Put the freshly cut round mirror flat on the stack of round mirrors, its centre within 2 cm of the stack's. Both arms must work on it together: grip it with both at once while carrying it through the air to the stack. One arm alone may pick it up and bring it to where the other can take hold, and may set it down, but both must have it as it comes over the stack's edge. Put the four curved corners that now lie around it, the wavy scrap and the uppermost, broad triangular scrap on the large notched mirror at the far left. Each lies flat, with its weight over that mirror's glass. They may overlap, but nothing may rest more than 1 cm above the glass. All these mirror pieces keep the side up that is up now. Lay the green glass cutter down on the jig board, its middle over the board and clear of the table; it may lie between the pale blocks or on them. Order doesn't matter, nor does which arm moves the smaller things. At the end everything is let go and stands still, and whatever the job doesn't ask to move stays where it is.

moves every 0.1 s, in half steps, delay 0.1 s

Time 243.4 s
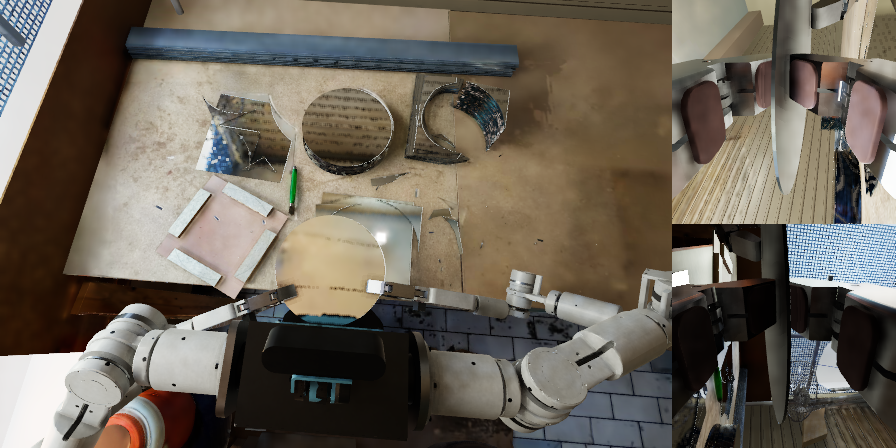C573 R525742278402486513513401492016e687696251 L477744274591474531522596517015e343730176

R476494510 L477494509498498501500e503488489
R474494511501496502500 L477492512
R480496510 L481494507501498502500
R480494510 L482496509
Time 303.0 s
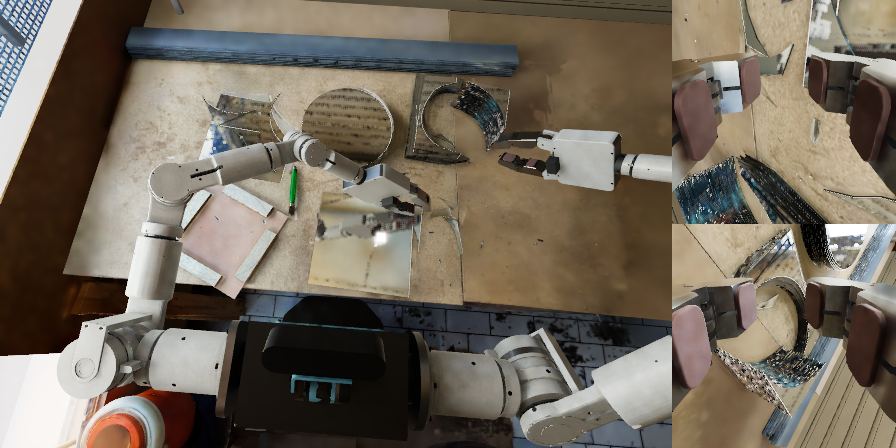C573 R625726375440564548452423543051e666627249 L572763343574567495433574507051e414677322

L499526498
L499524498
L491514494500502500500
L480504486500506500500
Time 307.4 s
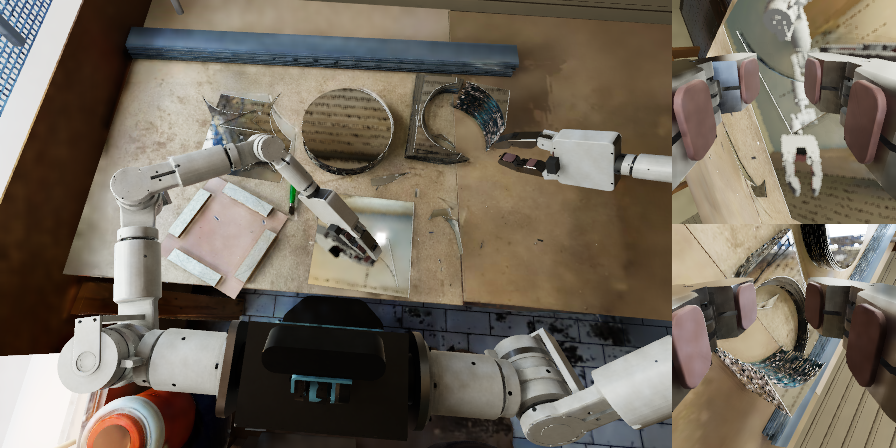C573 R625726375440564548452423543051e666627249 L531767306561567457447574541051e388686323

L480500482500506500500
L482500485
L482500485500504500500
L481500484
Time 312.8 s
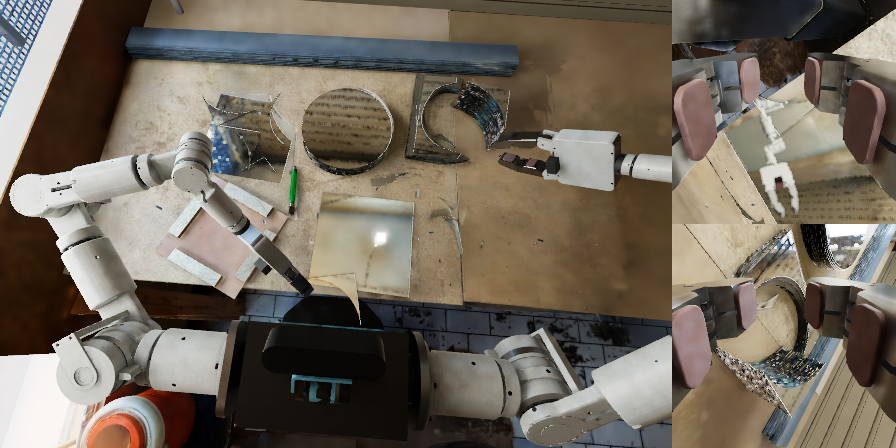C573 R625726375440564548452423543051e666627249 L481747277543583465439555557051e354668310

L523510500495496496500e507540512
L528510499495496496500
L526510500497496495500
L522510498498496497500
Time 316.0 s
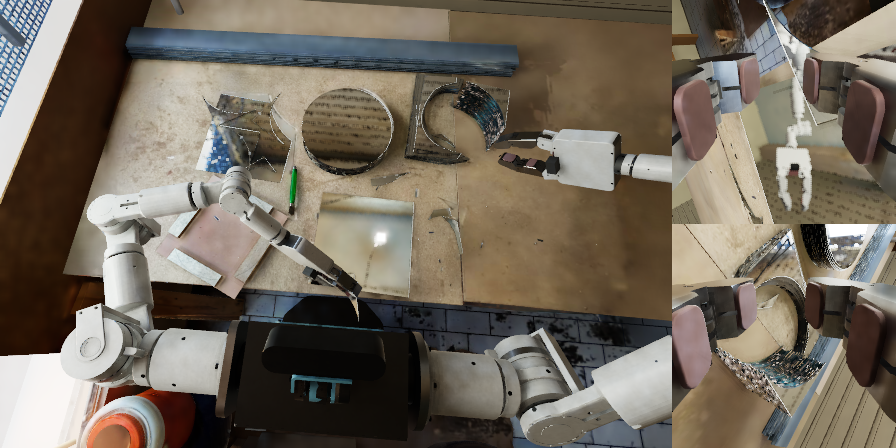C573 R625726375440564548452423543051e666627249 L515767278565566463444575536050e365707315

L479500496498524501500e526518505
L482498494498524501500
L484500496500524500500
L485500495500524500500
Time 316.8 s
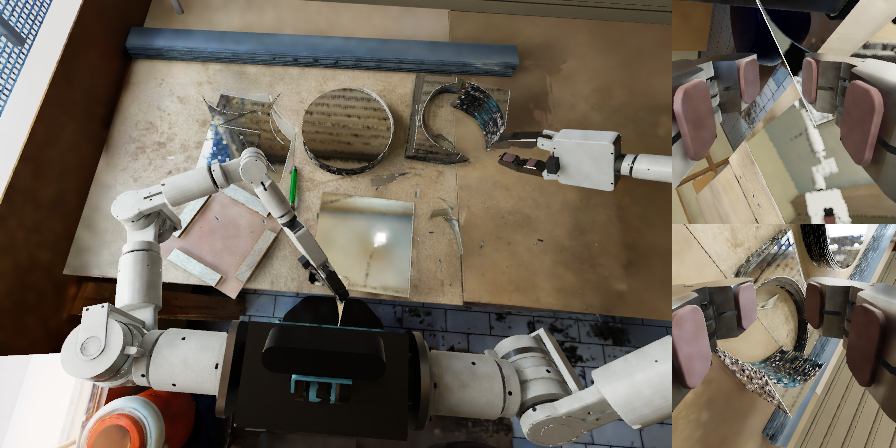C573 R625726375440564548452423543051e666627249 L507767276547566442462575554050e378709319

L482500494500524500500
L482502494501524502500
L484500496501524502500
L488500496500520500500
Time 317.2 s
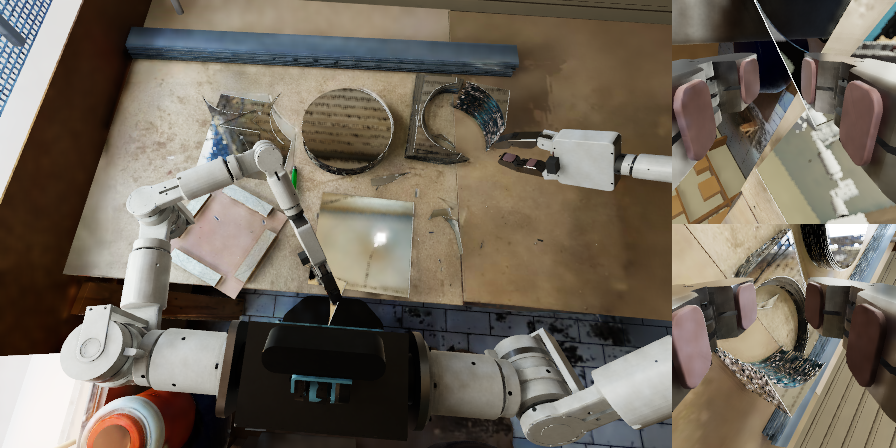C573 R625726375440564548452423543051e666627249 L502767275535566434473575561050e387707321

L492502498498514501500
L495494499498506501500
L500486500
L501476502
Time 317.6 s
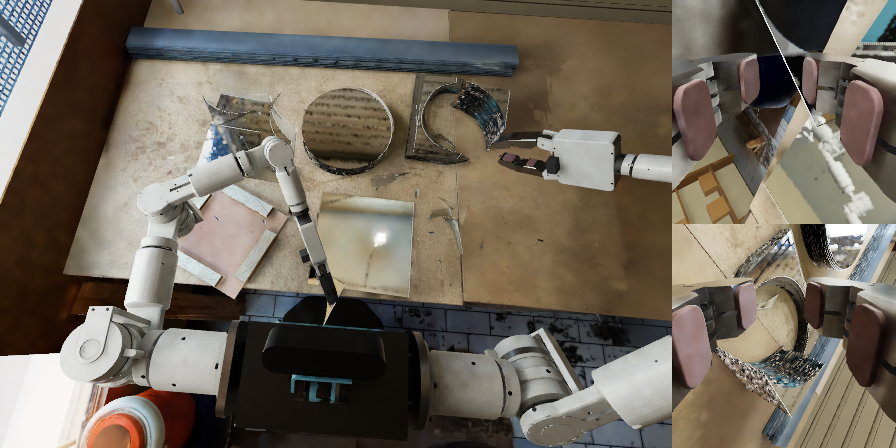C573 R625726375440564548452423543051e666627249 L501767274529566431478575562051e393705322

L498468504
L466456521513500506500
L433446536525500510500
L425440541529500508500
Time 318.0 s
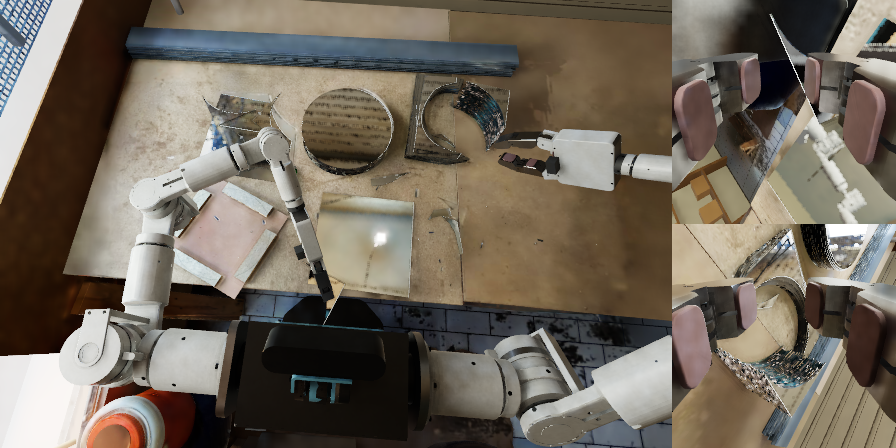C573 R625726375440564548452423543051e666627249 L495759277526571435475570567051e391697323

L425440541527500509500
L423440542528500511500
L425440541528500511500e461408486
L458464523515500505500
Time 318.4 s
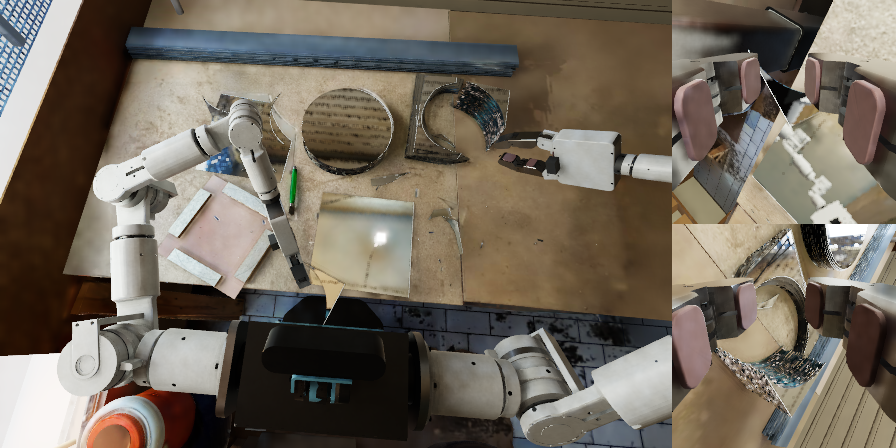C573 R625726375440564548452423543051e666627249 L478747285519585451470553580051e382680322

L491490508
hold
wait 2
L500502496500500496500e490510499
L496504486495502489500e465538496
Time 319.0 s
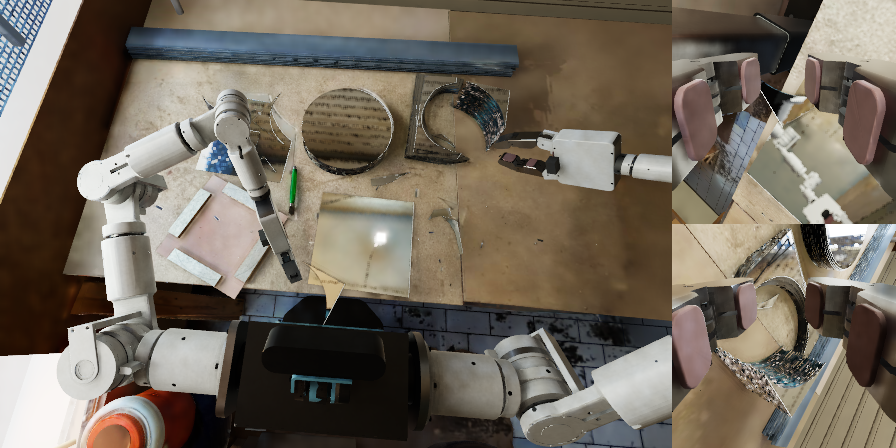C573 R625726375440564548452423543051e666627249 L475743287519587455470549582051e378676321

L491506473491502477500e437572489
L485508464490498469500e406602473
L475508464491494466500e388618451
L469510465494492464500e381622428
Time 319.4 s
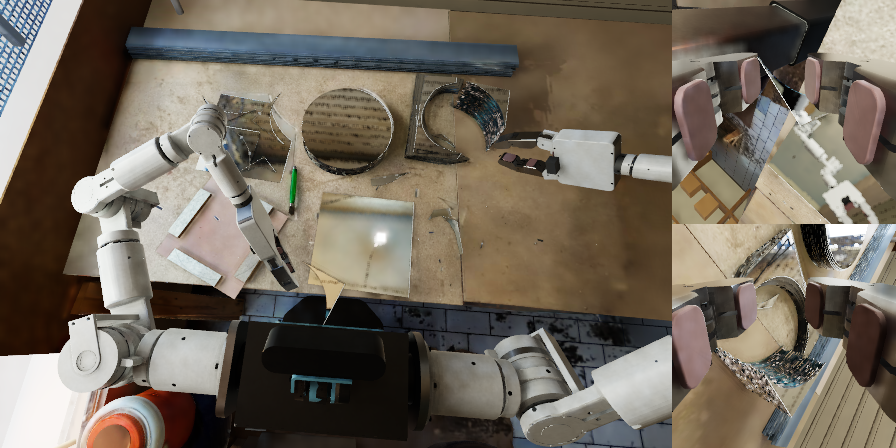C573 R625726375440564548452423543051e666627249 L472745281534580450480558579051e363691316

L464514468498486466500e379614405
L459518471502484473500e386596389
L458522474504484479500e402570386
L460520477505484485500e418548393
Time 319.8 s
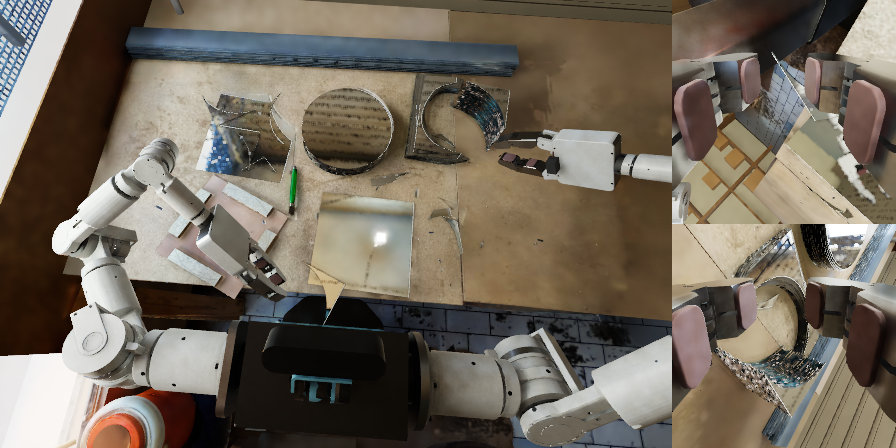C573 R625726375440564548452423543051e666627249 L465748275556569455487562578051e340713297

L468518482505488492500e442526416
L482512490503494498500e469510453
L492504495e490504483
hold
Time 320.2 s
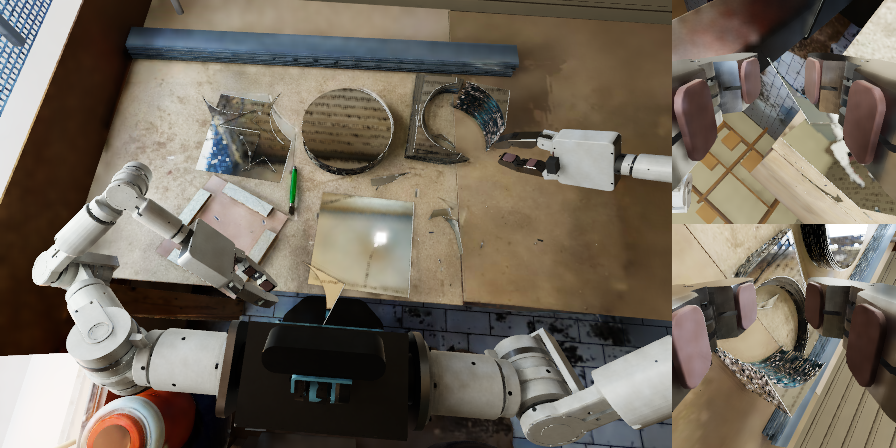C573 R625726375440564548452423543051e666627249 L459751272563567461485560579051e329719282

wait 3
L501500497e497504495
L505500492500502496500e497510488
L508502483496504490500e494520478
L512502474494504487500e493528469
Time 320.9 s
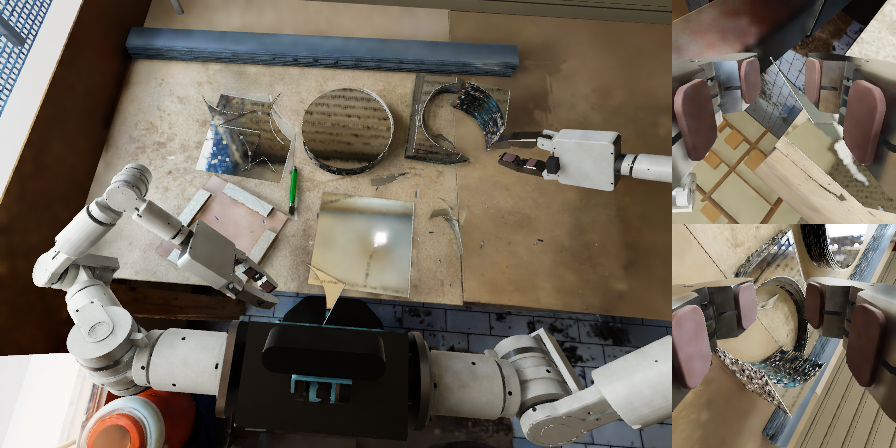C573 R625726375440564548452423543051e666627249 L460751270564566460487560579051e328721280

L515500467495506484500e493532462
L518498463493506481500e493536455
L520496460491506477500e492538444
L522496459492504475500e491538435
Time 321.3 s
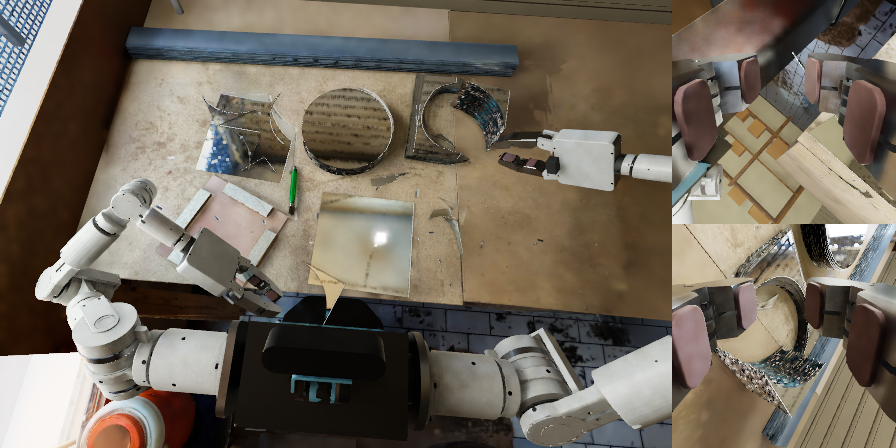C573 R625726375440564548452423543051e666627249 L464750264571555455500564577051e327727271

L520496460493502474500e489536425
L518494461493500474500e488530418
L518492463493496474500e489524413
L515494467493494474500e488516407
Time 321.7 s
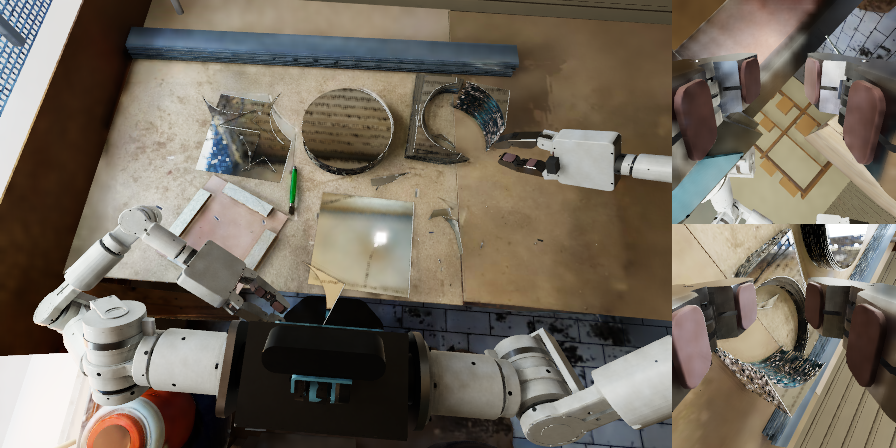C573 R625726375440564548452423543051e666627249 L468749256580537452514565574051e324734255

L511496472494492475500e488506407
L508500474496490479500e488496404
L505502478497488480500e488486404
L501506483497486483500e487476405
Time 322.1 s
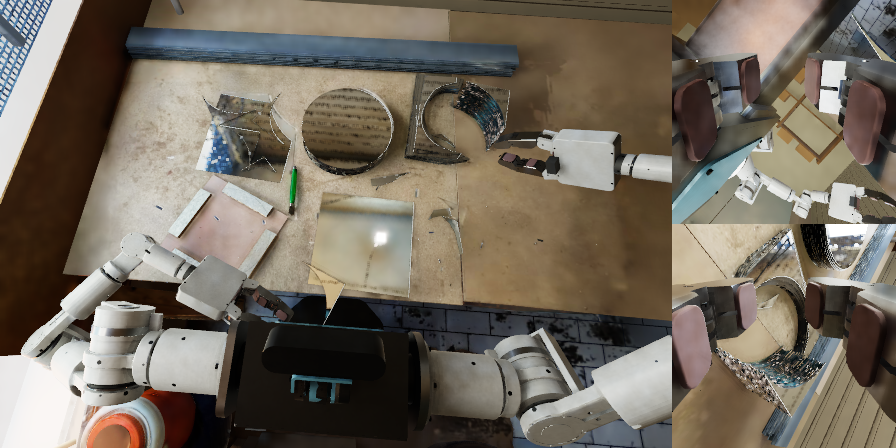C573 R625726375440564548452423543051e666627249 L471748251588521458521563575051e322735234

L497512483498484485500e487466410
L495516484500484488500e488458416
L491520485499484494500e490452426
L489522486500486496500e491448435
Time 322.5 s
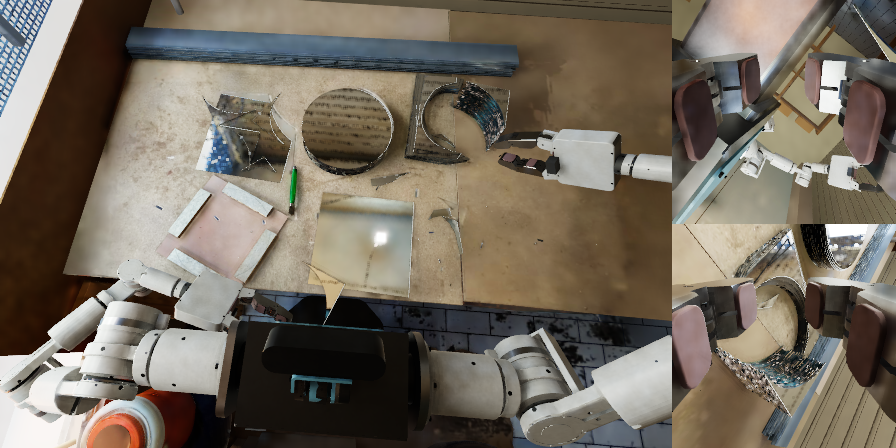C573 R625726375440564548452423543051e666627249 L470750249594511469519559578051e319728216

L488524484501488497500e493448446
L485526483501488502500e493446450
L485526483501490502500e493446458
L487522482501492502500e495452468
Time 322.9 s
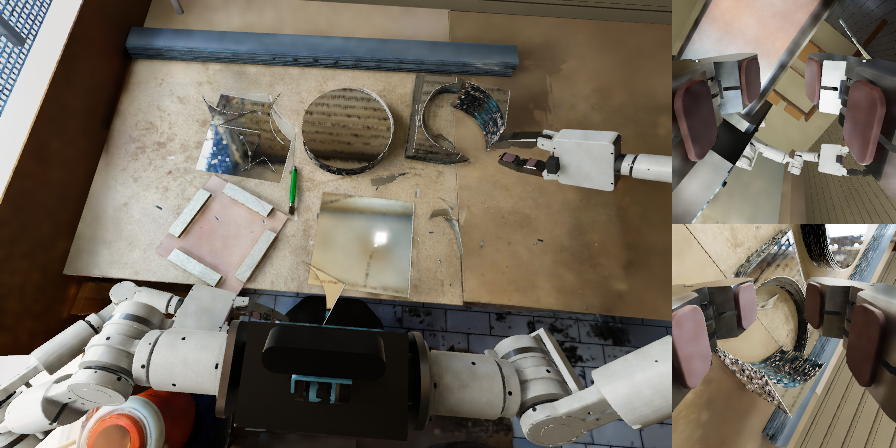C573 R625726375440564548452423543051e666627249 L468755246597511478512557581051e317717204

L488520484499492503500e496456474
L490516487499494503500e496464482
L491512489e498476489
L494508494501498502500e499486494
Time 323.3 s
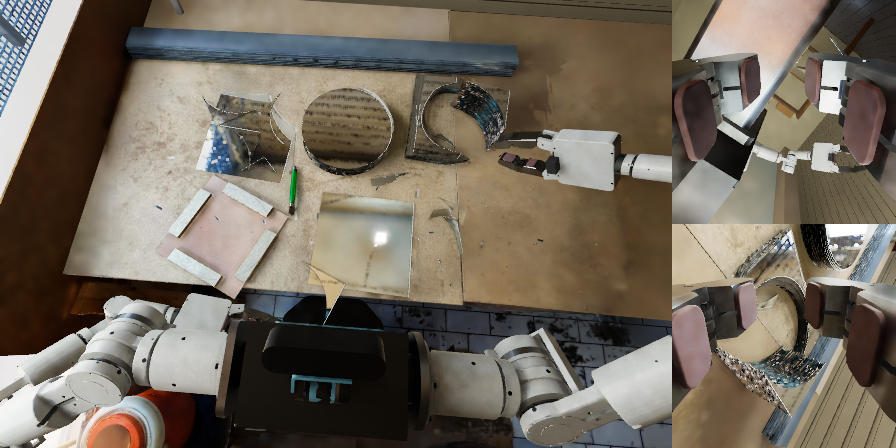C573 R625726375440564548452423543051e666627249 L465760243598512483507557582051e316709199

Le500492496
hold
hold
hold
